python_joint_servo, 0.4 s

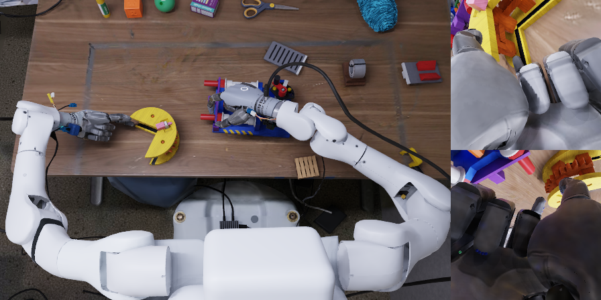R joints -30 -52 -52 -124 -12 -10 22, 429 72 154, -19 48 -86, -93 -36 0, 29, tips -57 -149 229, -55 -185 229, -25 -142 130, -7 -151 124, 12 -154 121. L joints 41 60 17 -75 -23 50 -66, 442 335 91, -22 -97 -10, 9 8 -99, 52, tips -58 135 229, -60 199 228, -20 146 129, -1 148 123, 18 153 118. Camera -14 54 1279, 29 -1 -96, -2 -100 0
right.servo_j([-0.524, -0.908, -0.903, -2.173, -0.208, -0.171, 0.383])
right.gripper.move(0.029)
right.move_thumb(-0.057, -0.149, 0.229)
right.move_index(-0.055, -0.185, 0.229)
right.move_middle(-0.025, -0.142, 0.130)
right.move_ring(-0.007, -0.151, 0.124)
right.move_little(0.012, -0.154, 0.121)
left.servo_j([0.707, 1.051, 0.294, -1.317, -0.403, 0.866, -1.159])
left.gripper.move(0.052)
left.move_thumb(-0.058, 0.135, 0.229)
left.move_index(-0.060, 0.199, 0.228)
left.move_middle(-0.020, 0.146, 0.129)
left.move_ring(-0.001, 0.148, 0.123)
left.move_little(0.018, 0.153, 0.118)

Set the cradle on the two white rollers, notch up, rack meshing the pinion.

right.gripper.move(0.032)
right.move_thumb(-0.057, -0.150, 0.229)
left.servo_j([0.704, 1.043, 0.293, -1.284, -0.442, 0.949, -1.197])
